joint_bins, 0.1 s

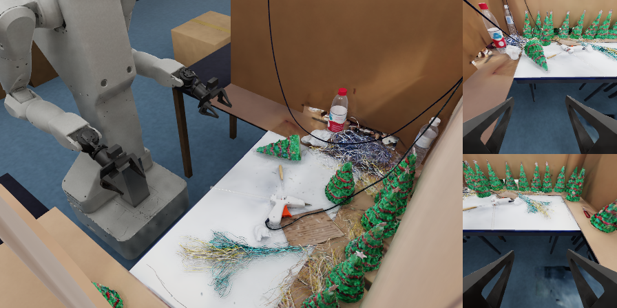R joints 31 -3 -3 125 -3 -27 1, 443 -244 112, 92 1 -39, 1 -100 1, 90. L joints -32 4 3 -125 4 26 0, 441 250 111, 93 1 -38, 0 -100 -1, 89. Torso joints -275. Base. Camera 1124 -621 930, -43 58 -70, 81 59 0

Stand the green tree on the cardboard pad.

128 128 128 128 128 128 128 253 128 128 128 128 128 128 128 252 128 132 128 128
